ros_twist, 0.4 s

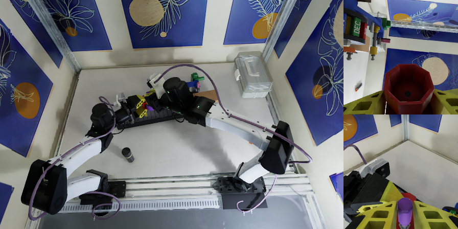R 286 70 323, 60 71 -38, 75 -66 -6, 14. L 295 99 255, 57 -82 -3, 12 4 99, 40. Camera -196 -23 941, 53 1 -85, -3 -100 -3

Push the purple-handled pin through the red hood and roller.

right_twist: {linear: {x: -0.002, y: -0.005, z: -0.040}, angular: {x: -0.01, y: 0.01, z: 0.00}}
right_gripper: {position: 0.011}
left_twist: {linear: {x: 0.002, y: 0.000, z: 0.005}, angular: {x: 0.00, y: -0.01, z: 0.00}}
left_gripper: {position: 0.037}
